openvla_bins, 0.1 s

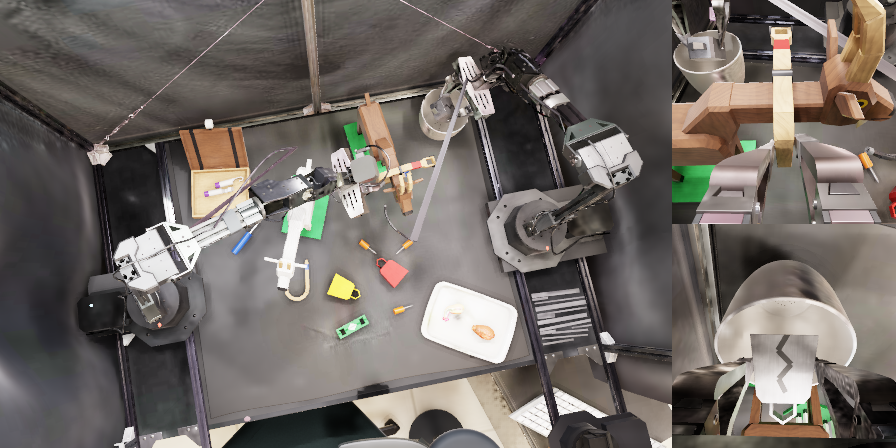R 277 -289 1285, -41 28 87, 36 93 -13, 51. L 96 -101 1182, 73 -12 67, 28 95 -14, 13. Camera 1346, 1 -15 -99

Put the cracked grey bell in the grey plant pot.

128 128 130 128 128 128 144 128 128 128 128 128 128 0
